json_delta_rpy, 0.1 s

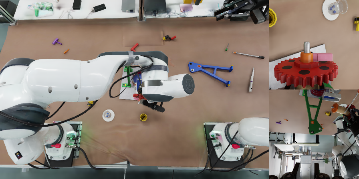R 469 -318 494, -14 91 -40, -99 -16 -1, 23. L 222 -2 196, 18 42 -89, 27 85 45, 36. Camera -10 28 930, 33 2 -94, 0 -100 -3

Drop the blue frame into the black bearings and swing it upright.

{"right": {"grip": 0.28}, "left": {"position": {"x": 2.0, "y": 3.9, "z": -0.8}, "rotation": {"roll": 1.9, "pitch": -1.4, "yaw": -3.4}, "grip": 0.00}}
